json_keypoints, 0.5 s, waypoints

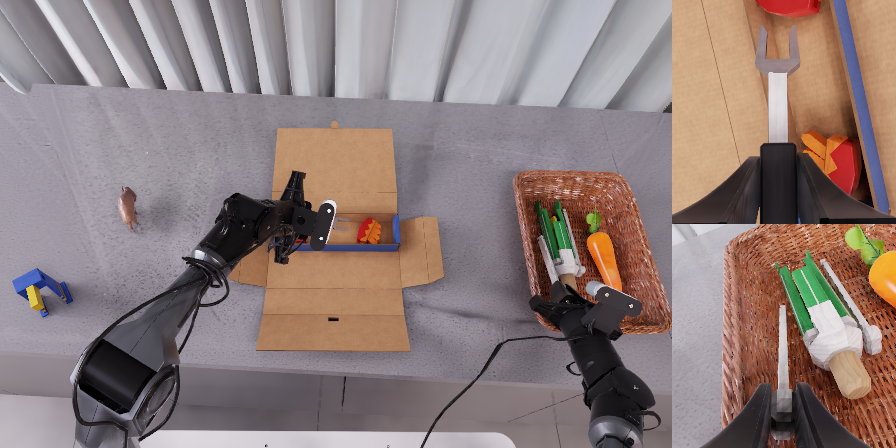R 302 -400 90, 88 -4 -47, -21 -92 -32, 11. L 434 52 101, 49 -28 -82, -81 20 -55, 18. Camera -3 -10 854, 49 0 -87, 1 -100 0
{"right": {"points": [196.4, -395.3, 145.4, 305.8, -385.6, 94.6, 299.1, -414.5, 84.4]}, "left": {"points": [374.6, 85.8, 199.8, 418.3, 55.8, 90.5, 448.8, 48.3, 111.2]}}

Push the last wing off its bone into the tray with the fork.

{"right": {"points": [197.0, -396.2, 141.2, 304.7, -389.9, 87.6, 300.4, -408.1, 80.5]}, "left": {"points": [375.5, 84.6, 200.8, 427.5, 51.2, 97.4, 443.6, 47.4, 108.7]}}
